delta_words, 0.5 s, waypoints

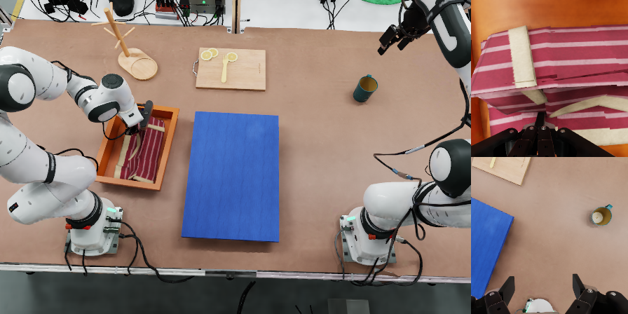R 493 778 698, -16 99 -4, 91 16 38, 79. L -408 1261 666, -3 100 -2, -15 -2 -99, 0. Camera 1282, 2 92 40, 100 -2 0

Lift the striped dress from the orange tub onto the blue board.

R right 0 close 1 L left 7 up 55 away 10 tipaway 1 cw 18 tipright 1 open 32
